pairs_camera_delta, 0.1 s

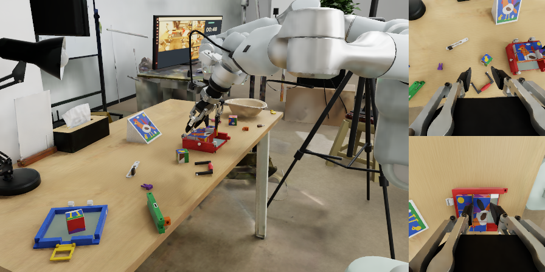R 29 -36 1359, 0 94 34, 90 15 -41, 38. L -39 -26 1093, -46 69 56, 48 -34 81, 44. Camera 484, 0 -94 -33

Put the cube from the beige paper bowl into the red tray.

R: position x=-3 y=+0 z=+1 grip=-8 | L: position x=+27 y=+9 z=+26 rotation rx=+1.2 ry=+5.3 rz=+3.1 grip=-7
